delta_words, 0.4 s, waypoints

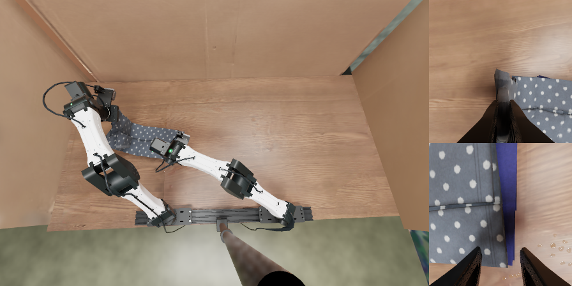R -187 874 254, -14 94 31, 94 22 -26, 39. L -448 723 393, -8 89 44, 99 12 -5, 12. Camera 930, -1 94 33, 100 1 0

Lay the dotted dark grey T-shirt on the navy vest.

R right 119 up 36 near 3 ccw 1 tipleft 1 open 1 L right 122 up 44 near 24 tipaway 4 cw 14 tipleft 3 close 12
